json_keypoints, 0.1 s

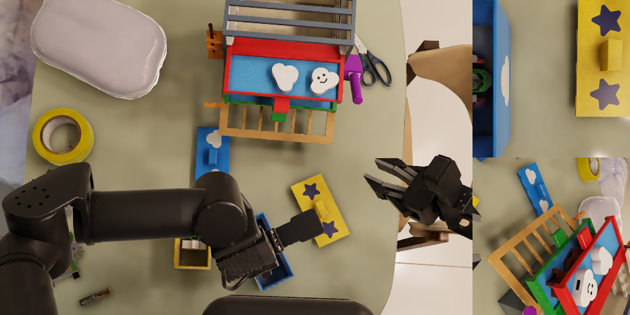R 367 -195 201, 46 68 -57, 83 -56 0, 28. L 230 0 71, 9 -15 -98, -88 -47 -1, 28. Camera 163 45 1168, 22 1 -97, 5 -100 0
{"right": {"points": [311.8, -276.1, 269.9, 347.2, -181.2, 201.2, 386.7, -207.8, 201.3]}, "left": {"points": [219.1, 17.9, 188.7, 208.5, -11.2, 70.3, 251.1, 11.4, 70.8]}}

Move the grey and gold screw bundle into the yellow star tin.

{"right": {"points": [312.0, -276.2, 269.9, 347.0, -181.1, 201.3, 386.9, -207.9, 201.2]}, "left": {"points": [219.0, 17.5, 187.3, 220.2, -6.1, 69.3, 237.8, 3.4, 69.2]}}
